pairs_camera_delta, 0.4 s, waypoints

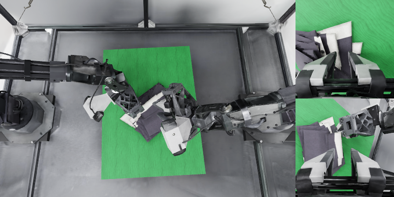R 30 32 584, -66 -4 75, -36 -86 -37, 31. L -55 36 709, 25 47 85, -59 -62 52, 23. Camera 799, 0 -29 -96

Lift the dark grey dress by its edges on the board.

R: position x=+4 y=-26 z=+19 rotation rx=-17.5 ry=+2.7 rz=-5.4 | L: position x=+0 y=+4 z=-19 rotation rx=+5.5 ry=+1.2 rz=-5.0 grip=-1
